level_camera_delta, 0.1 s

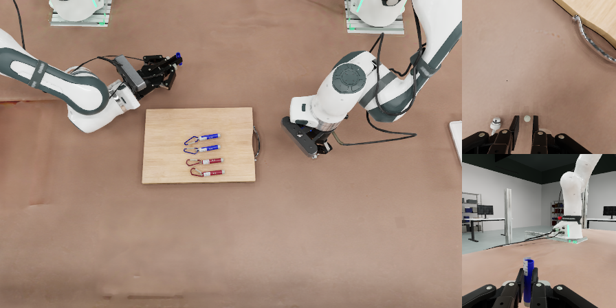R -161 943 619, 78 0 62, 62 1 -78, 13. L 227 1000 362, -9 99 -6, -61 -1 79, 20. Camera 1030, 0 95 32, 100 0 0

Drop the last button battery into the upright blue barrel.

R500500500500500500487 L505508504500497499499
